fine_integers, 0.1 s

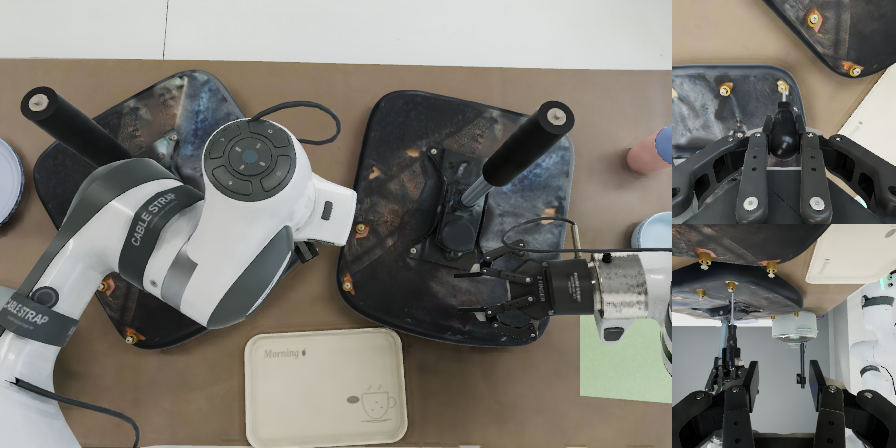R 449 -181 238, -7 91 -42, -100 -7 1, 45. L 547 76 219, 0 0 -100, -85 -52 0, 26. Camera 450 15 874, 15 -1 -99, 1 -100 1
44941,-18117,23788,-15812,14792,10201,4540,54711,7621,21862,-27407,15304,45,2596

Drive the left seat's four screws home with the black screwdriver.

44954,-18114,23787,-15808,14799,10198,4521,54586,7584,23324,-27683,14831,102,0
